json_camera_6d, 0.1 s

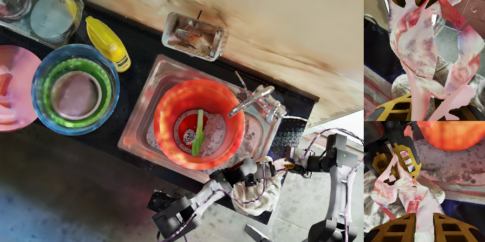R 384 154 1335, -71 5 70, 23 -92 30, 11. L 315 185 1385, 82 -4 57, 17 97 -18, 9. Camera 1675, 0 -14 -99
{"right": {"position": [0.384, 0.154, 1.335], "rotation": [-0.661, -0.379, -0.648, 0.232, -0.924, 0.304], "gripper": 0.011}, "left": {"position": [0.315, 0.185, 1.385], "rotation": [0.543, -0.246, -0.802, 0.170, 0.968, -0.182], "gripper": 0.009}}

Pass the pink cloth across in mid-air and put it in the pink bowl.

{"right": {"position": [0.377, 0.154, 1.332], "rotation": [-0.645, -0.375, -0.666, 0.219, -0.925, 0.310], "gripper": 0.000}, "left": {"position": [0.328, 0.178, 1.359], "rotation": [0.468, -0.202, -0.860, 0.145, 0.978, -0.151], "gripper": 0.000}}
